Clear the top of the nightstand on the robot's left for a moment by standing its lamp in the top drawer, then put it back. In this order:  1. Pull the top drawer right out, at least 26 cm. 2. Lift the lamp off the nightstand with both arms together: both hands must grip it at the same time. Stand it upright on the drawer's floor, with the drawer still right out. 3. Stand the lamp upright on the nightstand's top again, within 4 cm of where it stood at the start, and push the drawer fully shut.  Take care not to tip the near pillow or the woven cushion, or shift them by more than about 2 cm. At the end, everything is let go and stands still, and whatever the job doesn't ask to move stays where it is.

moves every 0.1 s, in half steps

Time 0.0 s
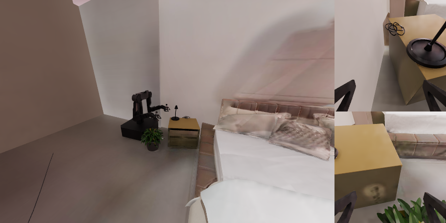C520 R474678625588537469467498405099e360687652 L515676731587537468466501406099e410687783

R514510488503490500500
R529516472503478500500
R541536437502468504500
R553540416504462504500
R558552404505462507500
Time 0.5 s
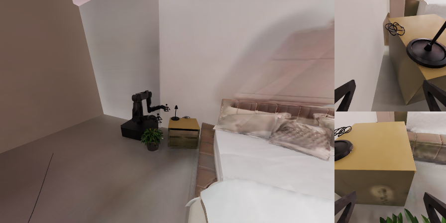C520 R483684620593537500498505400100e365681634 L515676731587537468466501406099e410687783

R560560406507460510500
R560566408509458511500
R562568410509458511500
R562572430509468511500
R562578451508472512500
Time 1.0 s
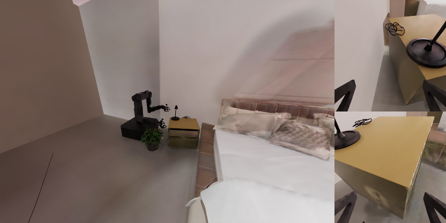C520 R500696606585537538537510408100e388663609 L515676731587537468466501406099e410687783

R552572488508482512500
R543562510506492511500
R538550538505494507500
R535544551503492506500
R524528541502494504500
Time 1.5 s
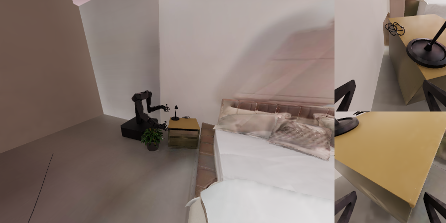C520 R509709611579540546544514412100e409653608 L515676731587537468466501406099e410687783

R521508530500496503500
R521494527500494497500
R521494530500492497500
R516498523
R514500524
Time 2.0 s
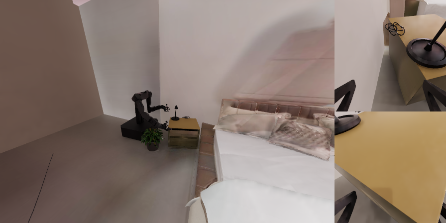C520 R512710615578540548546514412100e413652610 L515676731587537468466501406099e410687783

R509508522499500501500
R509514522
R509510519501502499500
R505518515499504501500
R496520516
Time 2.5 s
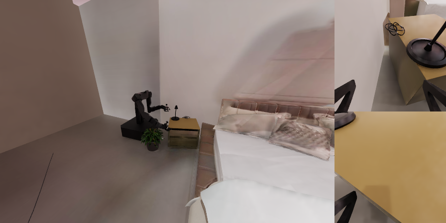C520 R514711615579542544544511411099e414652611 L515676731587537468466501406099e410687783

R484528515504500504500
R482524508503500506500
R480524498503502506500
R479524499503502506500
R480524498503502506500
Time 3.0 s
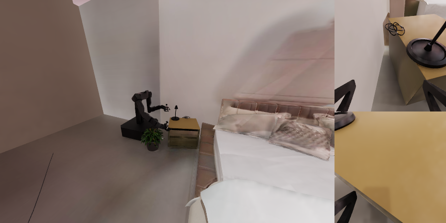C520 R514711615580541544543511410099e413653611 L515676731587537468466501406099e410687783

R480526504503500506500
R482524502503500506500
R482524499502500507500
R482524499500502506500
R483524501500500506500
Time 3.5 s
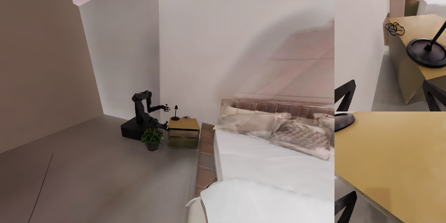C520 R514711615580541544543512410099e413653611 L515676731587537468466501406099e410687783

R483524503
R485524502500500506500
R485524502499500507500
R485522502499500507500
R485522502
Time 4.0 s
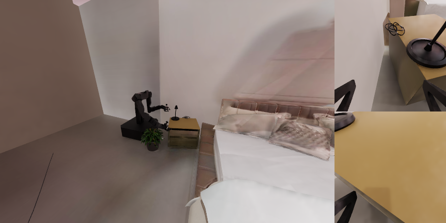C520 R514711615580541544543512410099e413654611 L515676731587537468466501406099e410687783

R485522502
R485522505
R485522505
R485522505
R485522505
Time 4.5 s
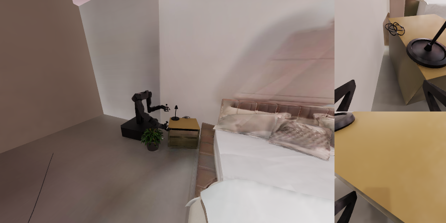C520 R514711615580541543542512410099e413654611 L515676731587537468466501406099e410687783

R485522505
R481522494497498503500
R477522484493496505500
R475528480485494508500
R473532470481494509500
R472536460476496511500
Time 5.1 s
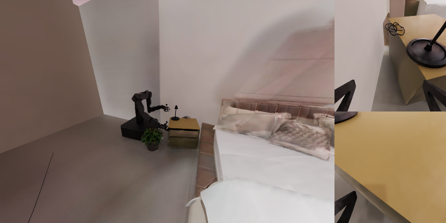C520 R513712615578544544547505412099e414652610 L515676731587537468466501406099e410687783

R470538450472498512500
R471536440471498514500
R473530437471500514500
R476528437474502514500
R476526440474502514500
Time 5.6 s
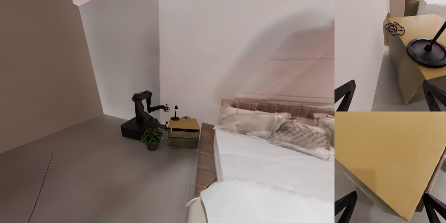C520 R511714606574556536550488414098e414648607 L515676731587537468466501406099e410687783

R484500461483502509500
R493476478492500503500
R495454490514502499500
R506434497531506499500
R518420495539512496500
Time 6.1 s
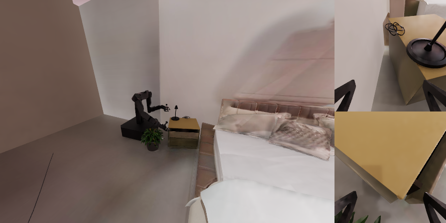C520 R507713605569561539551498414099e412648605 L515676731587537468466501406099e410687783

R524412489541514497500
R533420485540520501500
R546426485540528501500
R546440491541530505500
R548448507543528507500
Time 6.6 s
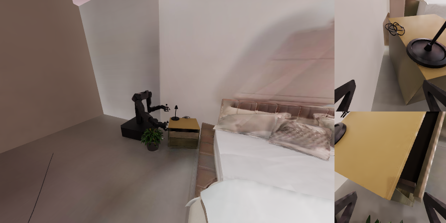C520 R509702601571554545531534411099e412649606 L515676731587537468466501406099e410687783

R548450507541530508500
R545448501538530506500
R545452504538530503500
R554450501537532501500
R565452500532536497500
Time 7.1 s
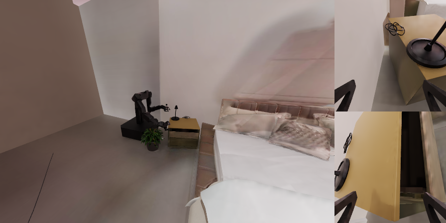C520 R515700602575550543498568426099e413657615 L515676731587537468466501406099e410687783

R569460499530540497500
R564466502527534498500
R557464501521528495500
R541462494512516492500
R530458495504506490500
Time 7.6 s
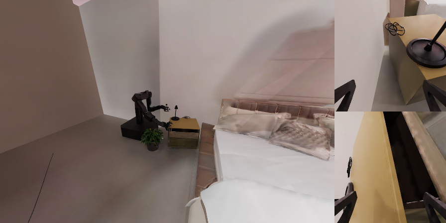C520 R524702603582547533477580445099e418659621 L515676731587537468466501406099e410687783

R525456491501504490500
R522456491500504492500
R522458491500504492500
R524456492500504489500
R521464495500502492500
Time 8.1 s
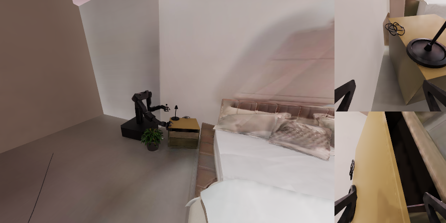C520 R526699602584545532478581446099e418658621 L515676731587537468466501406099e410687783

R513476498
R504490498
hold
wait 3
R494512503
R488522508500498503500
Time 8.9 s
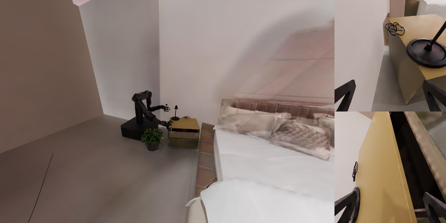C520 R527696601585543532479581446099e419658621 L515676731587537468466501406099e410687783

R485530511500498506500
R478542512502498507500
R476542514502498507500
R479538511502498507500
R482534511
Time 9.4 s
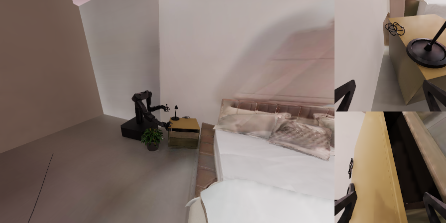C520 R524702603583545533477581446099e417660622 L515676731587537468466501406099e410687783

R483530509502498504500
R480532506502500507500
R479534502502500507500
R481526496
R481526494502502504500
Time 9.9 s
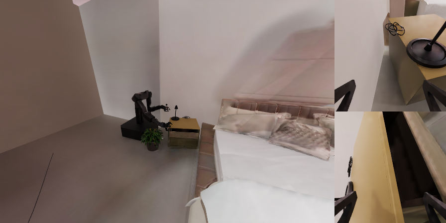C520 R523704604583545533477581447099e416661623 L515676731587537468466501406099e410687783

R483526492502502507500
R483524495502500507500
R483524495500502506500
R484524496500502506500
R483524495500502506500
R483524495500500506500
R485524489503506506500
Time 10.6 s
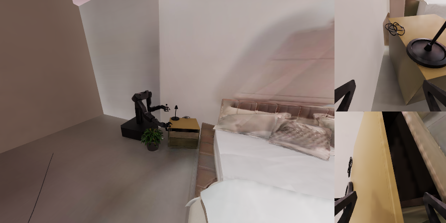C520 R522704604583545533477581447099e416661623 L515676731587537468466501406099e410687783

R488524483503514506500
R485526475505520507500
R482528472505522507500
R482532467506526505500
R477536463506528505500
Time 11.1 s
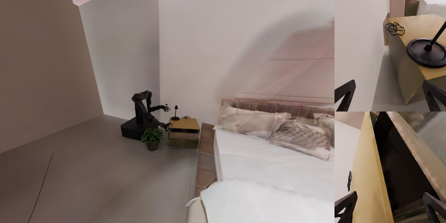C520 R523704596588544518468583455098e415664625 L515676731587537468466501406099e410687783

R474542460507532510500
R474546463507532510500
R473546461509532508500
R474546460509532508500
R474546460509532508500
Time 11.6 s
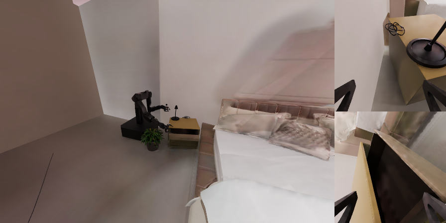C520 R522704585590542496459585467097e414665627 L515676731587537468466501406099e410687783

R474546460510532509500
R474546460510532509500
R474546460512532508500
R476546461509528505500
R474546463506526503500
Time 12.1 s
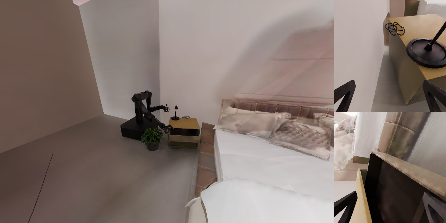C520 R521703571586540469453587483097e417663627 L515676731587537468466501406099e410687783

R477542463506526503500
R480534463504526501500
R484528464501526501500
R487520464500526500500
R506500484500512500500
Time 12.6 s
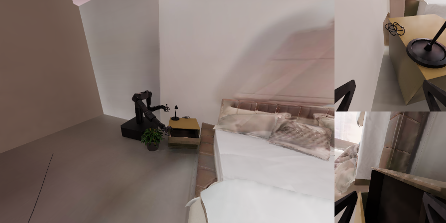C520 R520703560578534448455589490098e420658623 L515676731587537468466501406099e410687783

R524478500501500499500
R538448500497498494500
R548418490494498492500
R541426511494480495500
R535440535496464499500
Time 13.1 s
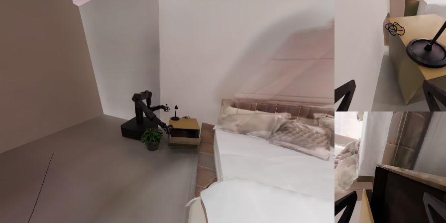C520 R525696562583536457456589489098e422656622 L515676731587537468466501406099e410687783

R522458553493458502500
R515478569496454507500
R516476574492452506500
R520464573487450499500
R519470574484450496500
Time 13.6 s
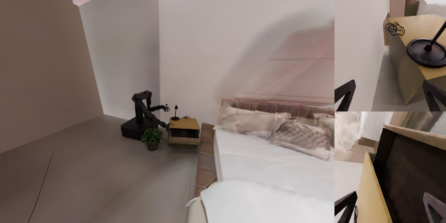C520 R527695581591540495460586468098e419661625 L515676731587537468466501406099e410687783

R510486575484452499500
R504494572486452501500
R506492571487452499500
R506492555489460500500
R503496535490470502500
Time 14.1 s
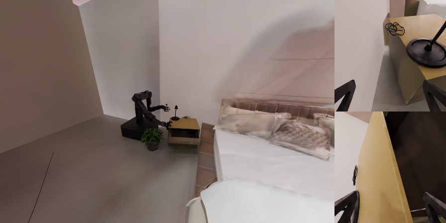C520 R526699602587541528476584451098e418661624 L515676731587537468466501406099e410687783

R510478507493486499500
R511474491493496499500
R508476488494498497500
R508478488494500497500
R508476486
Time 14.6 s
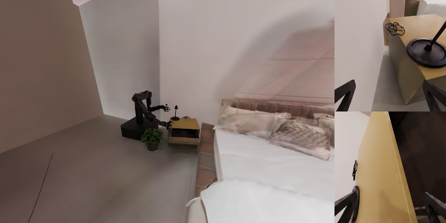C520 R527699604584543533478583448098e419659623 L515676731587537468466501406099e410687783

R508476488494498497500
R508478488494498497500
R507482493
R503494497
hold
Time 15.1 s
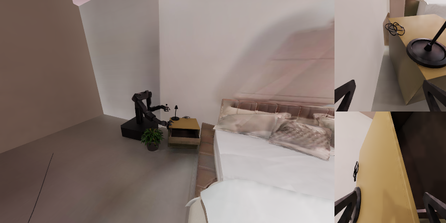C520 R528696602585542532480582446098e420658622 L515676731587537468466501406099e410687783

R499504501
hold
R493512505
R488524508503500503500
R485530511503500506500
R479540514503500506500
R478540515503498506500
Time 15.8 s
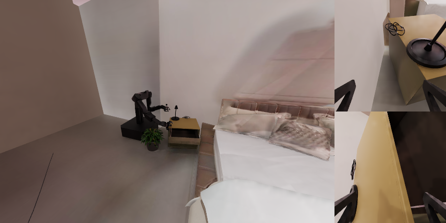C520 R526699603584544533478582446098e419659622 L515676731587537468466501406099e410687783

R481534515503498506500
R486528512
R486528512503500503500
R485528508
R483528506504502504500
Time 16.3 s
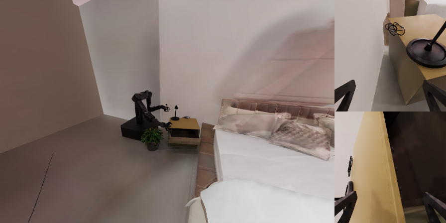C520 R523704605583545534478581446098e417661623 L515676731587537468466501406099e410687783

R485524502505502507500
R486522498503502506500
R486522501
R486522501
R486522501
R486522501
R486522501
R486522501
R487522491504508504500
R487522482504514504500
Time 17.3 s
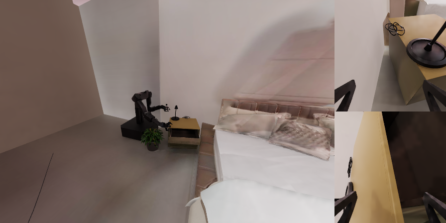C520 R523704604583545533477582447098e416661623 L515676731587537468466501406099e410687783

R486526474506522505500
R485528472506524505500
R483532471509526505500
R480536471509528505500
R479540470510532507500
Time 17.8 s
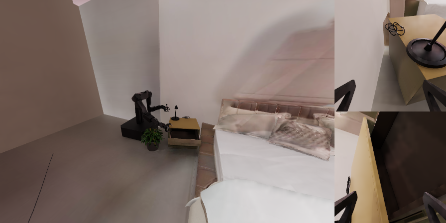C520 R522704594588544515466583455098e415664625 L515676731587537468466501406099e410687783

R478546468512532508500
R482538464510532507500
R486532462510534507500
R490526464510530504500
R494518468509528502500
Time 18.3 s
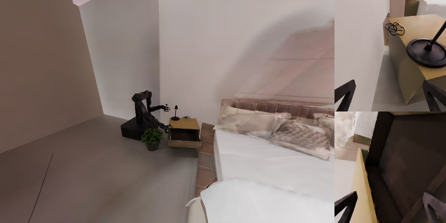C520 R521704580589543488455585471097e415665627 L515676731587537468466501406099e410687783

R512498487507516501500
R530476509504500498500
R546446510500496492500
R555422502497496489500
R548428498495498490500
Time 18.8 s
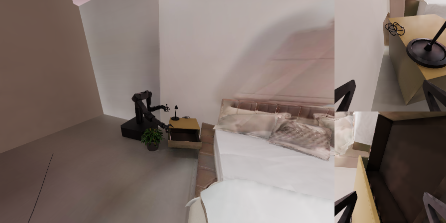C520 R525700577589543485455585474098e418663626 L515676731587537468466501406099e410687783

R535444500495498490500
R519472506498498496500
R514482508
R516480506
R516480506
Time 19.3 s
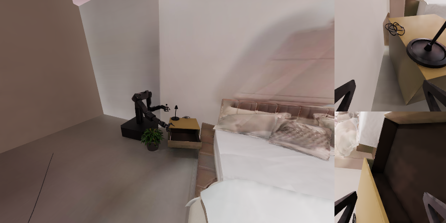C520 R527696576590541484456586474098e420661625 L515676731587537468466501406099e410687783

R514482505
R510488507
R509490505
R509492505
R507492504
